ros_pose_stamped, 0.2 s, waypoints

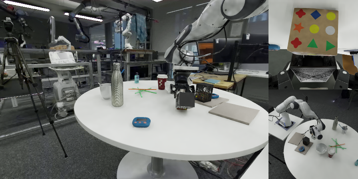R 496 48 69, -64 57 -51, -66 -75 -1, 72. Camera 71 625 300, 82 -51 -26, -53 -85 1
pose: {position: {x: 0.4961, y: 0.0478, z: 0.0691}, orientation: {x: -0.813, y: 0.303, z: 0.463, w: 0.181}}
gripper: {position: 0.0718}

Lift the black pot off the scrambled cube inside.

pose: {position: {x: 0.4972, y: 0.0476, z: 0.0612}, orientation: {x: -0.804, y: 0.317, z: 0.468, w: 0.183}}
gripper: {position: 0.0322}
